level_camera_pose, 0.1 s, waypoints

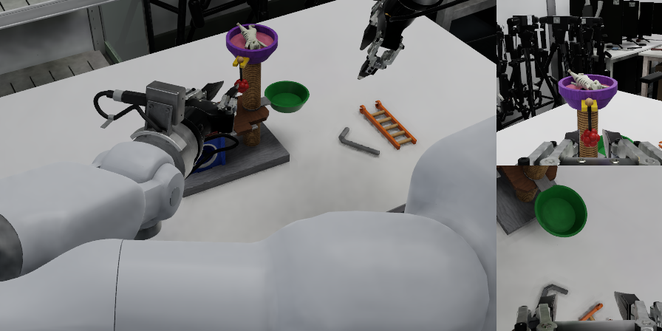R 182 632 968, -26 89 38, 14 -36 92, 56. L -29 605 857, 33 20 92, 94 1 -34, 22. Camera 807, 0 66 75, 100 0 0
R545658492474589538514464592056 L493651464533520592594501466022

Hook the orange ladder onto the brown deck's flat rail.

R551664492475588539529468590057
